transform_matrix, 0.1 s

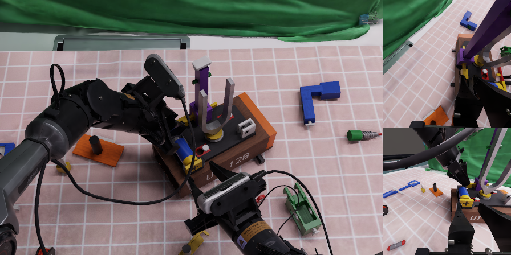R 341 6 98, 79 55 -26, 57 -82 0, 43. L 436 56 111, 34 -53 -77, -83 -56 2, 18. Camera -1 14 861, 49 1 -87, 3 -100 0
right matrix: 0.217 0.567 0.795 0.341 0.147 -0.824 0.548 0.006 0.965 -0.002 -0.262 0.098; gripper: 0.043
left matrix: 0.446 -0.826 0.344 0.436 -0.633 -0.563 -0.531 0.056 0.633 0.019 -0.774 0.111; gripper: 0.018

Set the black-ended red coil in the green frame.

right matrix: 0.298 0.570 0.766 0.320 0.157 -0.820 0.550 -0.030 0.942 -0.043 -0.334 0.099; gripper: 0.042
left matrix: 0.483 -0.802 0.352 0.420 -0.625 -0.597 -0.503 0.082 0.614 0.022 -0.789 0.128; gripper: 0.017
